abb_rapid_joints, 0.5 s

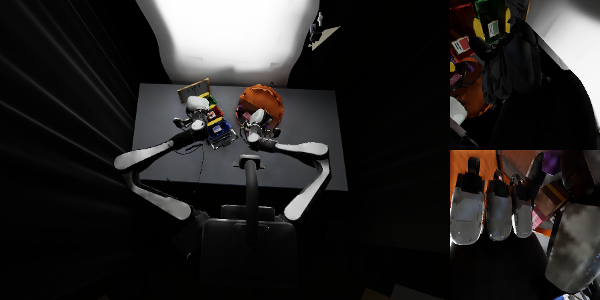R joints -33 -87 67 -87 -64 -4, 484 -163 62, 5 -40 -92, -99 -13 0, 18, tips 32 96 74, 33 52 79, 25 75 10, 40 75 -2, 55 74 -17. L joints 0 -58 42 64 71 -1, 440 190 210, 8 -38 -92, 98 20 1, 42, tips 33 -108 71, 35 -40 73, 16 -73 11, 30 -72 -4, 44 -72 -18. Camera -34 59 1192, 31 0 -95, 5 -100 2
T_ROB_R: MoveAbsJ [-32.7,-86.8,67.4,-86.6,-64.2,-3.7], vmax, fine, tool0;
T_ROB_R: g_MoveTo 17.7;
T_ROB_R: Set_thumb [31.5,96.3,73.6];
T_ROB_R: Set_index [32.8,51.9,78.6];
T_ROB_R: Set_middle [24.8,74.9,9.9];
T_ROB_R: Set_ring [40.1,74.7,-1.7];
T_ROB_R: Set_little [55.0,74.2,-17.5];
T_ROB_L: MoveAbsJ [0.1,-57.9,42.4,64.1,71.3,-1.2], vmax, fine, tool0;
T_ROB_L: g_MoveTo 42.4;
T_ROB_L: Set_thumb [33.5,-108.3,71.2];
T_ROB_L: Set_index [34.5,-40.2,73.4];
T_ROB_L: Set_middle [16.3,-72.8,11.0];
T_ROB_L: Set_ring [30.5,-72.4,-3.5];
T_ROB_L: Set_little [44.0,-71.9,-17.7];

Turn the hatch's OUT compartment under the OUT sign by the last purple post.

T_ROB_R: MoveAbsJ [-31.8,-91.0,66.0,-92.0,-54.4,-8.4], vmax, fine, tool0;
T_ROB_R: g_MoveTo 0.0;
T_ROB_L: g_MoveTo 47.8;
T_ROB_L: Set_thumb [33.6,-107.7,71.1];
T_ROB_L: Set_index [34.6,-40.9,73.2];
